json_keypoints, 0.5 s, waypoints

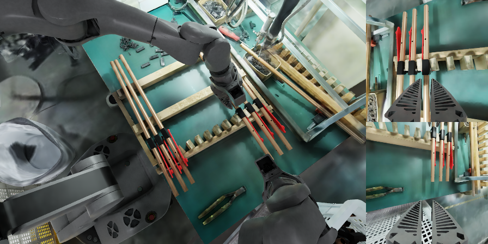R 606 -340 171, 36 -1 -93, 93 -2 36, 26. L 681 -42 64, 26 -27 -93, -96 3 -28, 25. Camera 353 -215 850, 15 25 -96, 86 -51 0
{"right": {"points": [563.1, -338.1, 282.9, 584.7, -339.3, 162.7, 627.3, -340.4, 179.0]}, "left": {"points": [649.6, -9.0, 174.8, 659.3, -41.1, 57.5, 702.1, -42.5, 69.8]}}

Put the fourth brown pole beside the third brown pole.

{"right": {"points": [563.6, -337.6, 283.6, 584.6, -338.6, 163.2, 628.1, -339.7, 179.8]}, "left": {"points": [645.9, -4.0, 190.9, 654.5, -36.5, 73.4, 698.5, -37.6, 85.9]}}
